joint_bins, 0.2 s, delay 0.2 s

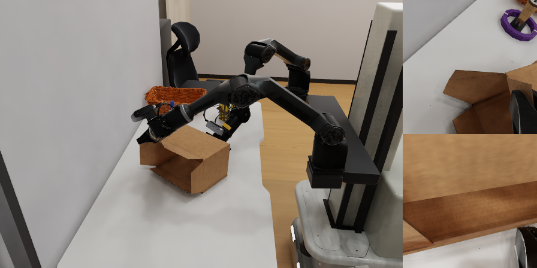R joints 46 151 -73 6 -38 -8, 377 65 26, 59 53 -61, 67 -74 2, 0. L joints 6 145 -112 -66 62 89, 547 180 177, 29 -76 -57, -82 -51 26, 3. Camera 276 1183 758, 9 -87 -49, -99 -11 0

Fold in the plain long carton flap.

128 129 128 128 128 129 0 128 128 127 128 128 128 0
